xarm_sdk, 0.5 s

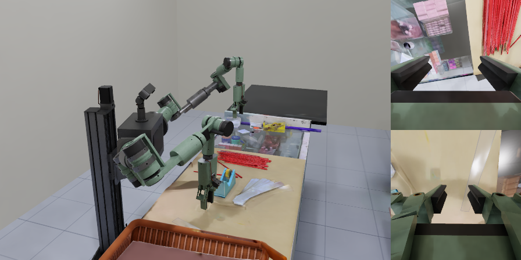R 427 -473 106, 0 0 -100, -41 -91 0, 39. L 541 378 195, 1 -1 -100, -42 -91 0, 75. Base. Head 0 41. Camera 519 -1637 835, -11 93 -34, 99 12 0
right.set_servo_cartesian([427.0, -473.5, 105.5, -179.9, 0.1, -24.2])
right.set_gripper_position(442)
left.set_servo_cartesian([540.7, 378.4, 195.2, 179.7, -0.5, -25.0])
left.set_gripper_position(850)
base.move(0.0, 0.0, 0.0)
head.move(0.0, 41.3)

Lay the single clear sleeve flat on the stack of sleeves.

right.set_servo_cartesian([392.0, -522.1, 64.7, -180.7, 0.4, -34.6])
right.set_gripper_position(605)
left.set_servo_cartesian([540.6, 378.5, 195.2, 179.7, -0.5, -25.1])
base.move(0.0, 0.0, -0.3)
head.move(0.0, 41.2)
